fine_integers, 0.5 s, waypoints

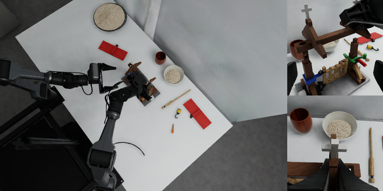R 468 -54 216, 75 1 -66, 3 -100 1, 8. L 354 80 221, 82 -51 -26, -53 -85 0, 99. Camera 259 -277 1132, 16 20 -97, 77 -64 0
46788,-5390,21636,-28556,-419,-13004,797,35351,8021,22147,21766,-6217,16590,9927

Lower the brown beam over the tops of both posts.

46801,-5379,20911,-28534,-353,-12829,0,35318,7983,22178,21855,-6241,16518,9978
